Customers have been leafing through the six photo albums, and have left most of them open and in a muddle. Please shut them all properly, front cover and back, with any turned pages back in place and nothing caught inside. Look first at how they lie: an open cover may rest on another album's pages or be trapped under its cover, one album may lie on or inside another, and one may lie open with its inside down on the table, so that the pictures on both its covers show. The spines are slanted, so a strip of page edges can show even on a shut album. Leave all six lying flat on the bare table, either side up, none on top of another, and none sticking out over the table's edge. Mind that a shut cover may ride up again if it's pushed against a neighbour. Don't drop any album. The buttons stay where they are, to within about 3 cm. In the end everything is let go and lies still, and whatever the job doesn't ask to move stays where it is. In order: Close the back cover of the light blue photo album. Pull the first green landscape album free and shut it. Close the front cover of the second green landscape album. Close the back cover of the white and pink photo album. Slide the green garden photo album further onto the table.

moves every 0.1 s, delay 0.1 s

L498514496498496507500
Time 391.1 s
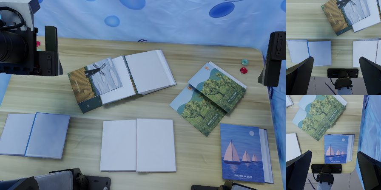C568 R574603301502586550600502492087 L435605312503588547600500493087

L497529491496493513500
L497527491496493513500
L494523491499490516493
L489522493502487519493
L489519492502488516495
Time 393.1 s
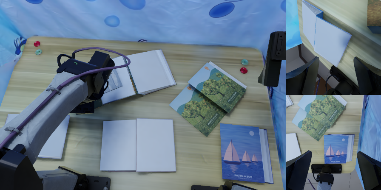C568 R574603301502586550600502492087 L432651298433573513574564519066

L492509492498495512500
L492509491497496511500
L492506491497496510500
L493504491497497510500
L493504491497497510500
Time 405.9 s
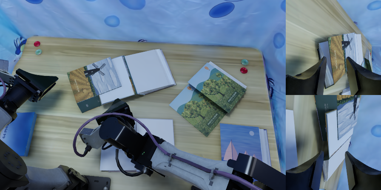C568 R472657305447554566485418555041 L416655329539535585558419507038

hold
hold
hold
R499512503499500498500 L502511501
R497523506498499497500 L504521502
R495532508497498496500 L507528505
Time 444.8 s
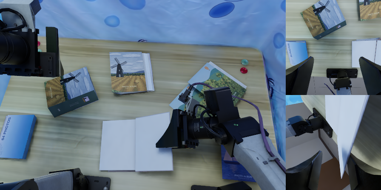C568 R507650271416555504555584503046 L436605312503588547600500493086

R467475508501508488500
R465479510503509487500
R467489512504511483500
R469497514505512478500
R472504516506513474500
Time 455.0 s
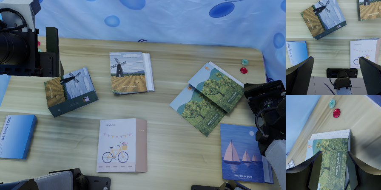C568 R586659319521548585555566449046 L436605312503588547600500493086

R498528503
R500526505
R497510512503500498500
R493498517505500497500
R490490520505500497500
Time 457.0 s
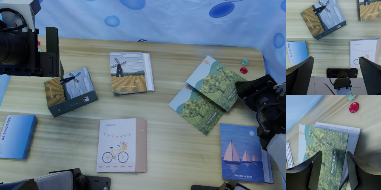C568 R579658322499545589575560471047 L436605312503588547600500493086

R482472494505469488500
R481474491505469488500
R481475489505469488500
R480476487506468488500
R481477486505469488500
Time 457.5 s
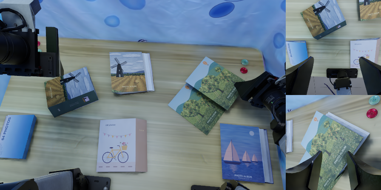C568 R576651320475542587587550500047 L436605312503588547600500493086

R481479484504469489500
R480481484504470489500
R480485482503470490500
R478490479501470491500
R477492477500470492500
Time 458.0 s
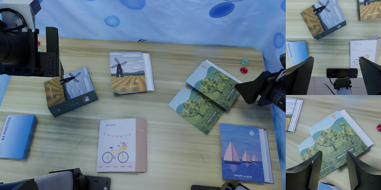C568 R572644317455542579588534533047 L436605312503588547600500493086

R475493475500470493493
R473492473500471493493
R471492472500471494491
R471491471500471494495
R468495479499477498492
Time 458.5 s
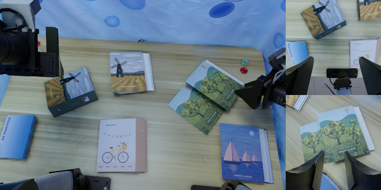C568 R569642313440548564578519560037 L436605312503588547600500493086

R467499486498484501494
R468502491497490503491
R473503494497494504494
R478504495497497504500
R485501498498499503492
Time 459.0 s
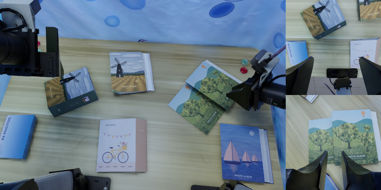C568 R561644311432550553568517572026 L436605312503588547600500493086

R488499500498499503492
R493497501498499502487
R495498501498499502491
R497500501497499502486
R499500502497499502491
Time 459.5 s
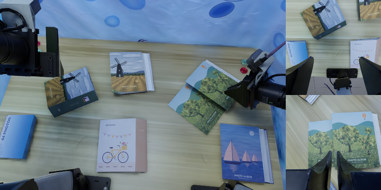C568 R559645312431550553567517572006 L436605312503588547600500493086

R498499501497499502500
R498495500
R498493500
R498493500
R498493500
R498493500
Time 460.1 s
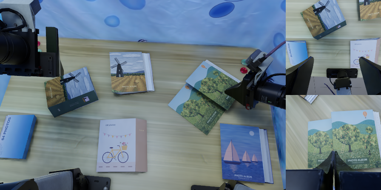C568 R560647313431550552567518572000 L436605312503588547600500493086

R497494499
R496497497
R495500495497499502500
R495501495497499502500
R496501497
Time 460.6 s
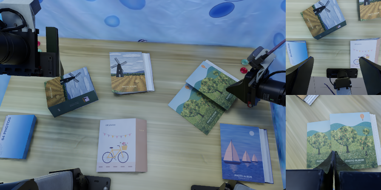C568 R560645314431550553567518572000 L436605312503588547600500493086

R497500498
hold
hold
hold
hold
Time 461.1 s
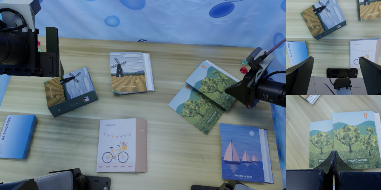C568 R559645313430550551567520572000 L436605312503588547600500493086

R497502500502502493514
R494505500503504485507
R492507499504507478507
R496508501506510473500
R503508505507513472506
R507510508507515471506
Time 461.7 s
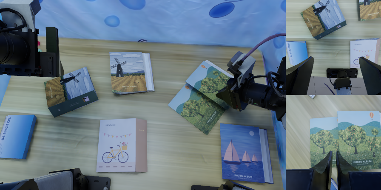C568 R552647310439561551568507573008 L436605312503588547600500493086

R509510509507516471508
R510508509508516470505
R512506510510517470507
R513505510511518470505
R514503511512518471507
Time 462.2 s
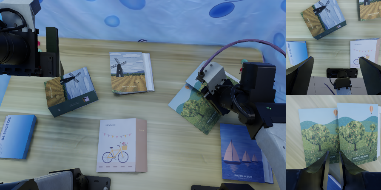C568 R548652309465576555569482570020 L436605312503588547600500493086

R514500512513519471505
R515498512514519471507
R514498512515519471505
R514500511514519472507
R514502510514520472505
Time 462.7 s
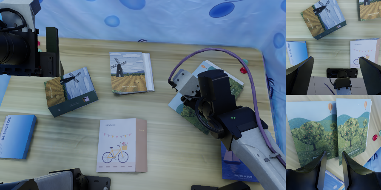C568 R544655309495579561561454564030 L436605312503588547600500493086

R513500509514519472507
R512498508515519472505
R511495507516518474508
R510491508517517477505
R509486510518515481500
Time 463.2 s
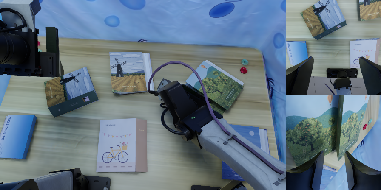C568 R543661308527574562546433559041 L436605312503588547600500493086

R506483511518514483505
R504484510517513483505
R503486507516512482500
R507487504514510486500
R511487501512508490500
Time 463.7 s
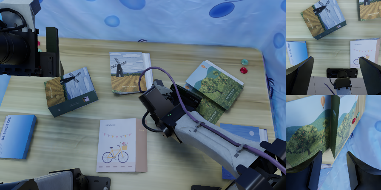C568 R541661311545561566535420549046 L436605312503588547600500493086

R513485501510507494500
R512487501509506495500
R511488501508506495500
R510488501508506496500
R509490501507505496500
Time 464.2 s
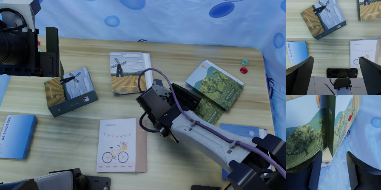C568 R542660311549556567534417545046 L436605312503588547600500493086

R508492500505504496500
R506494500504502497500
R504496500502501498500
R502499500
hold
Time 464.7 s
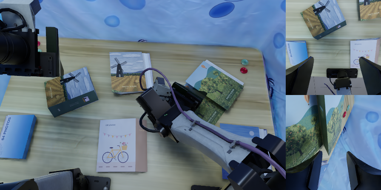C568 R543658311553551568532414539046 L436605312503588547600500493087

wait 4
R501501499
R501501499
R500501499
hold
hold
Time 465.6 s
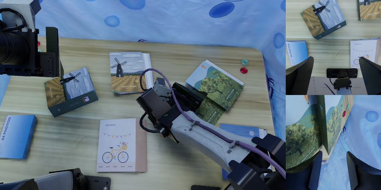C568 R544658311554550568532414539046 L436605312503588547600500493087

hold
R504509504500501500500
R509518509
R512523513499502500500
R511524517
R506520519
R504515519
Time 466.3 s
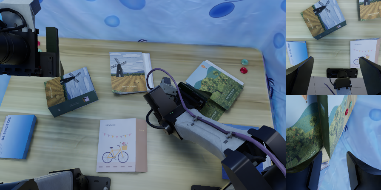C568 R549663313557550565531414539046 L436605312503588547600500493087

R503513519501498502500
R503513518
R504514518
R504514518
R505513518
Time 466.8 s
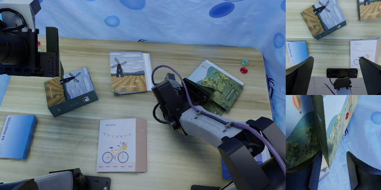C568 R553665318557550565532413539046 L436605312503588547600500493087

R505513518500497501500
R501512514500497501492
R497511510500497502492
R494510507501498502486
R494509506502498502490
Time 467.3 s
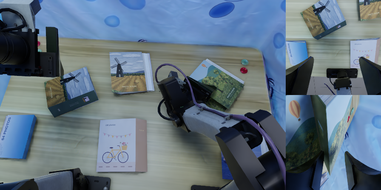C568 R556668321557551565531414540038 L436605312503588547600500493087

R494508505502499502485
R495507505502499502490
R495506505502499501486
R495506505502499501491
R496501506499499504490
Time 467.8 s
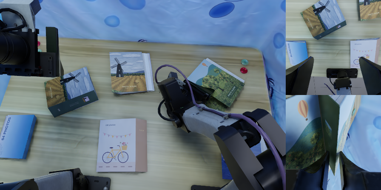C568 R556669321556551565531414540018 L436605312503588547600500493087

R498495508495500507491
R497489509492499510484
R497483511491499512486
R496486507493499510486
R495491505497499508486
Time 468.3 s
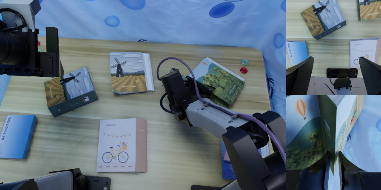C568 R557667323553559561536419547016 L436605312503588547600500493087

R494495504499500505490
R493496504500500505490
R493495505501500505490
R493496505501500505490
R494496504501500504490
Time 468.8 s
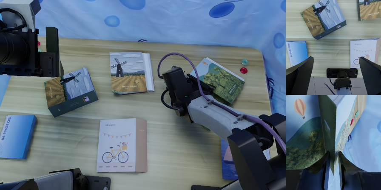C568 R556666323552562559538421549016 L436605312503588547600500493087

R495497504502499503490
R496498503502499503490
R497498503502500502490
R498498503
R499498503
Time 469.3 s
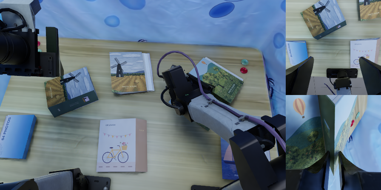C568 R556666323550563559540423549016 L436605312503588547600500493087

R499498502
R500499502
R500499502
R500499502
R500499502
R500499502
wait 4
R501493503498500502490
R502486504495500505490
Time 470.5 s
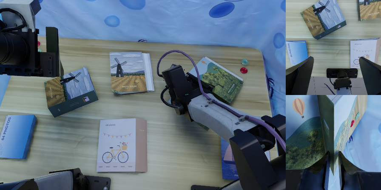C568 R555666324550563560541423549015 L436605312503588547600500493087

R502481504492500507490
R506478500489500506490
R508478495487500505490
R508479493486499505490
R507487490488499502490
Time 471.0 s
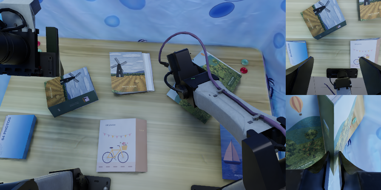C568 R554659329542571556549430552015 L436605312503588547600500493087

R506494487490499500490
R505499486492499498490
R505498488494499498490
R505496491496500498490
R505495492497500498490
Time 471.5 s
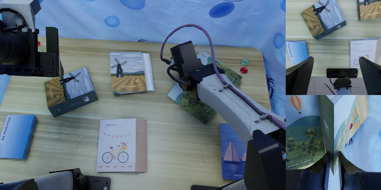C568 R555657328540576551550435557015 L436605312503588547600500493087

R505495494
R504495496
R503497498
R502499500
hold
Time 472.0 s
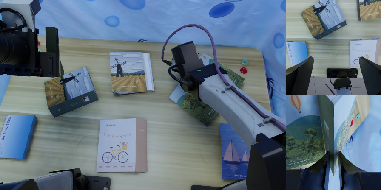C568 R556656326541577549550436558015 L436605312503588547600500493087

hold
R502491505496500503490
R504482509492500506490
R504475514488500509490
R503481512484499510490
R501494507479498510490
